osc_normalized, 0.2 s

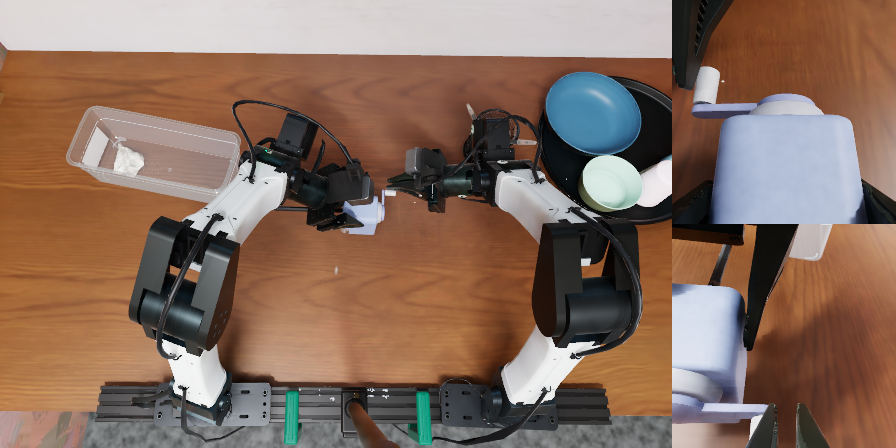R 383 -69 114, 13 90 -42, 99 -8 12, 7. L 337 -1 103, -6 -75 -65, -100 6 2, 57. Camera 32 43 895, 33 0 -94, 1 -100 1

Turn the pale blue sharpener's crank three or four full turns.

[-0.002, 0.004, -0.021, 0.000, 0.009, 0.000, 0.85, 0.000, 0.000, 0.000, 0.000, 0.000, 0.000, 0.66]
